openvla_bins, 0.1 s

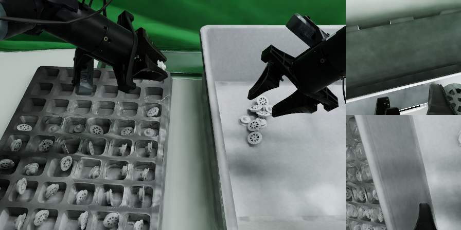R 159 -24 525, -52 43 74, 81 53 26, 48. L -26 -83 537, 69 28 67, -8 -89 45, 27. Camera 509, 1 -66 -75

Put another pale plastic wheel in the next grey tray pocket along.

128 131 131 122 141 129 123 121 129 134 123 120 129 11
